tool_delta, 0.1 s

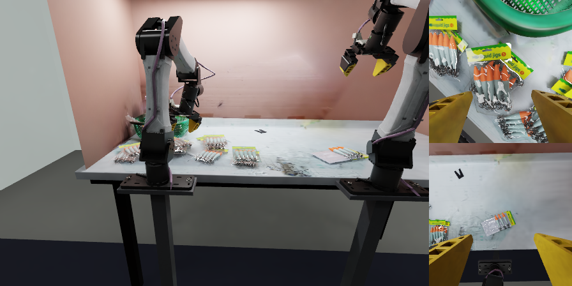R 520 12 776, 4 89 46, 100 -2 -5, 94. L -141 241 840, -28 96 6, 72 17 67, 93. Camera 329, 0 33 94, 100 0 0

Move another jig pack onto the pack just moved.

R500500500 L505482495503500495501
